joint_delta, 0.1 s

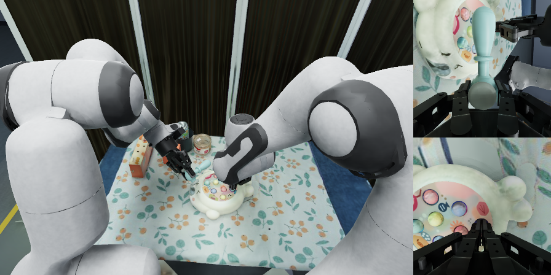R joints 19 10 6 -146 -4 156 -3, 411 -59 69, 0 -1 -100, -24 -97 1, 2. L joints 3 20 -2 -125 -39 101 13, 408 111 133, -49 -63 -59, -31 -51 80, 34. Camera -134 37 822, 73 1 -68, 3 -100 1

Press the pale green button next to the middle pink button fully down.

R496514503499512516494499 L514479498467437483484466
